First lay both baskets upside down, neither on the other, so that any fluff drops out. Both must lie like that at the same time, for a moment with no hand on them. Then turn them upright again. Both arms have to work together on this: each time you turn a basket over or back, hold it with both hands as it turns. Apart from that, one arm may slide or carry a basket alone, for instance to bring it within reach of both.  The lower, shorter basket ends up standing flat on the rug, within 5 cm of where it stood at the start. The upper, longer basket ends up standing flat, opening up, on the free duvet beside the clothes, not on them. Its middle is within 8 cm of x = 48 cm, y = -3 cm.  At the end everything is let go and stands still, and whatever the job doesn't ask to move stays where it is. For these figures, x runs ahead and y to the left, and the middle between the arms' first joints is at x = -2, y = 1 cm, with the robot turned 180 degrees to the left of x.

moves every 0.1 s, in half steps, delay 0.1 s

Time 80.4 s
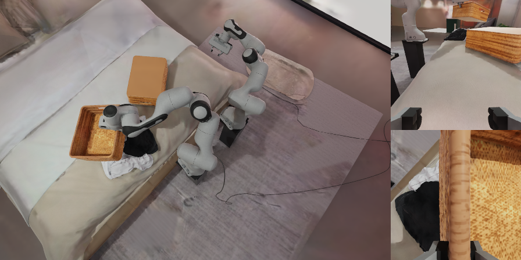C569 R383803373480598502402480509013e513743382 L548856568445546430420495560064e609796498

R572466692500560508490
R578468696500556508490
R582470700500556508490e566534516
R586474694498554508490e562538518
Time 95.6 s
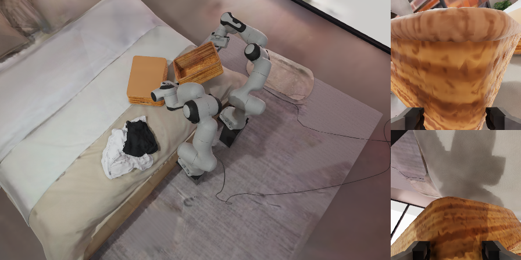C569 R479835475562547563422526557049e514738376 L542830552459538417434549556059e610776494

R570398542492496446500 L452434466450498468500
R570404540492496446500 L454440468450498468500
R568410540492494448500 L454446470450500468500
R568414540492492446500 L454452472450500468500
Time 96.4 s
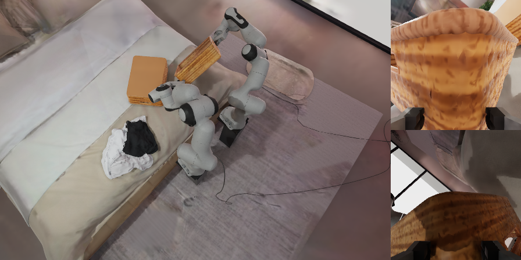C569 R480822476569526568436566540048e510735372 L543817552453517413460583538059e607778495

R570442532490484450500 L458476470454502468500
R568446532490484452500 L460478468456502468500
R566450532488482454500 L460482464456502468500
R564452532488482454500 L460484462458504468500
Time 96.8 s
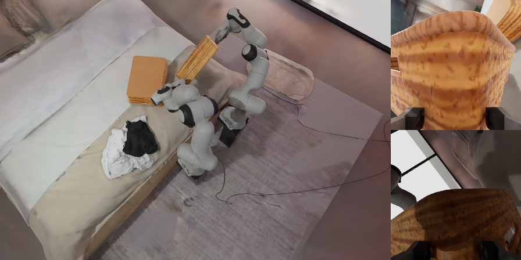C569 R482820477565517574448581528048e509733370 L543815553447508416475594524059e608779495

R562454534486480456500 L460484458460506466500
R560458534484478458500 L462480456462504464500
R558458534480478460500 L462478454464504462500
R560460532480480460500 L462474452464504462500
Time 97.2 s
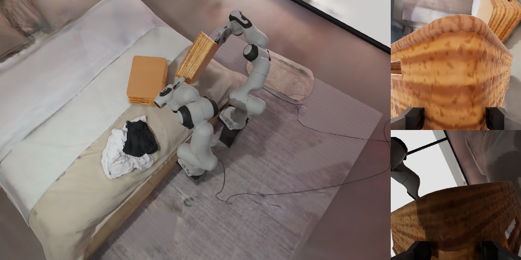C569 R483818478558511581462591515047e508732367 L543816555439502421491599510059e611777494

R560460530478480460508 L462474452466506460500
R562460528478480462500e492476452 L462474450466506460500
R562462526476482462500e492476452 L460474452466506460500
R562460524476482464500 L460474452468506460500
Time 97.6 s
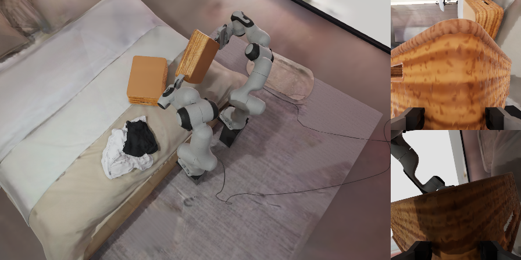C569 R483818479548512587477597499046e508730363 L543815556431503428509599496058e612771491

R560462524474484464508 L456476452468504460500
R560464524474484464500 L454480452468504460508
R560468526474486464500 L454484452470504460500
R562472528472486466500 L454490452470506458500
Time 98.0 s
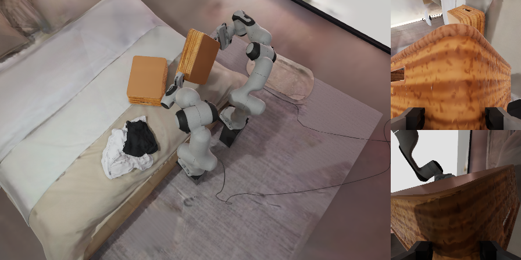C569 R483817480540518590494598483045e507728359 L544815557425508434527595482058e613765488

R562480532472488466500 L454494452472504458500
R562482536470488466500 L454498452472504458500
R562488540470488466500 L452504454472502458500
R560492542470490466500 L448510454472502456500
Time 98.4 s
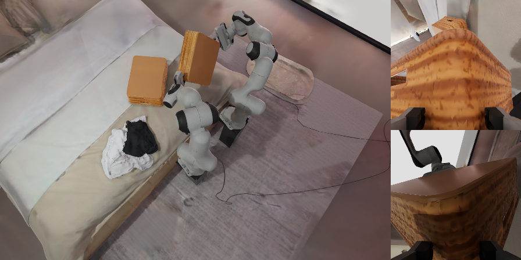C569 R484819480534527590511594468044e507727358 L544817558422517440543585469057e612760485

R560498544468492466500 L446516454472500456500
R558506548468494466500 L444522452472498456500
R556514552466496466500 L446532452472494456508
R556524554466498468500 L448540452472492454500
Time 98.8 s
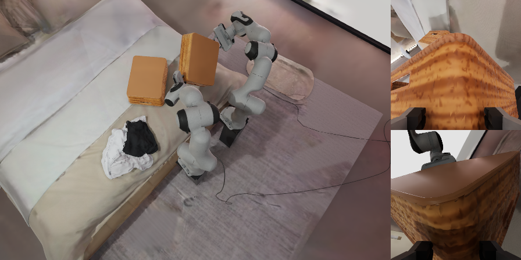C569 R485823480532537588529584454044e508728359 L544821559421527445555571456056e609757484

R556536556466498468500 L448550452470490454500
R556544558466500466500 L446556454470488454500
R556554560466500466500 L444564454470488454500
R554560562468502464500 L442572458468486456500
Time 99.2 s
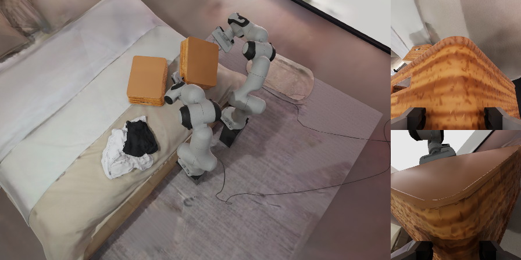C569 R485831481534547581543569442044e511731365 L544830560426538445566552446056e606757485

R556566566470504462500 L440582460466484458500
R556570568472506460500 L438590464464484460500
R558544568482508468500 L438566466470484472500
R560544570484508468500 L436570466470482474500
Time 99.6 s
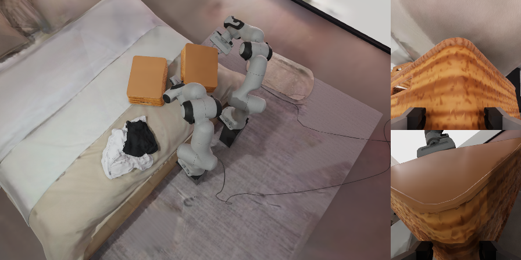C569 R484845481539555574554551433044e513737374 L544842560433546442574530439056e602761488

R562542570484508468500 L438568468470482474500
R564528570488508470500 L440554466472482478500
R562526570490508472500 L438552466474482482500
R562522568494508474500 L440546464474482486500
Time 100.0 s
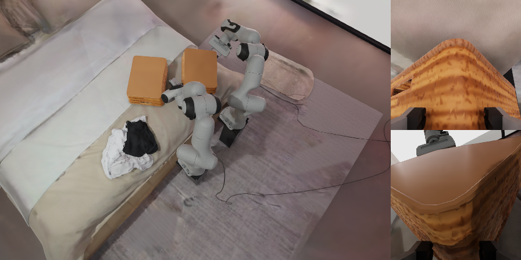C569 R484855482545558568559538429044e514743382 L544853561439550439576516437056e599768492

R564510568496508476500 L440534462474482490500
R564504566498508480500 L440528460476482494500
R564500566500508482500 L442522460478482496500
R566488564502506484500 L442512458480482498500
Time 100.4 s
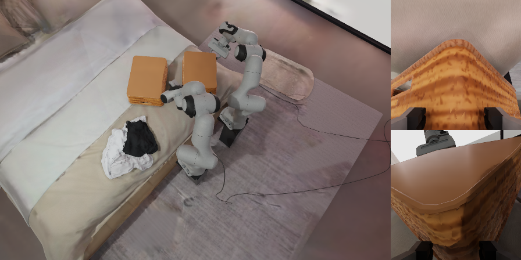C569 R484862484548558565561532427044e513748387 L544860563442551437577509436056e597774495

R566486564504506486500 L442508458482482500500
R566486562504506488500 L442506456482482500500
R568482562506506488500 L442504456482482502500
R568484562506506488500 L440506454482482502500
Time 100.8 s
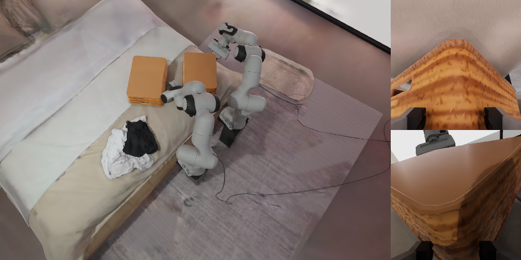C569 R484865484549559564561530427044e514751389 L545863563442551437577508436056e597776496

R568486562508506488500 L440508454482482502500
R568484564508506486500 L440506454482482502500
R568484564508506488500 L440508456482482502500
R568482564508506488500e518520512 L440510456484482502500
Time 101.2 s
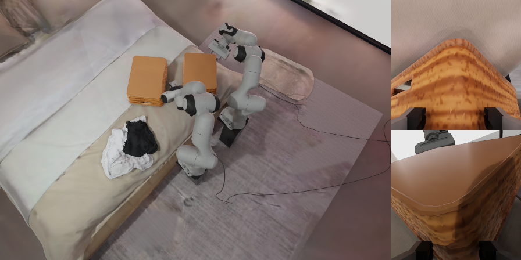C569 R484867485549560564561529426044e514752390 L545864564442551436577507436056e597777496

R568478562508506488500 L438510456484482502500
R568478562508506488500 L438510456484482502500
R566478562508506488500 L438510456484482502500
R566478562508506490500 L440510456484482502500
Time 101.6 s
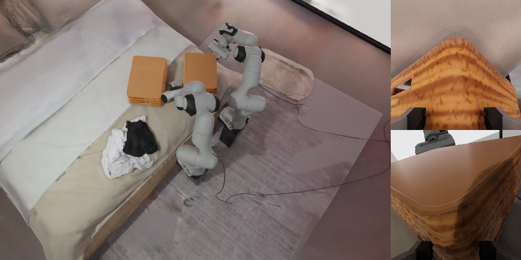C569 R484867485549559564561529426044e514753391 L546865564442551436577507436056e597778497

R566478560508506490500 L438510454484482502500
R566478560508506490500 L438510454484482502500
R566478558508504490500 L438510454484482502500
R566478558508504490500 L438510454484482502500
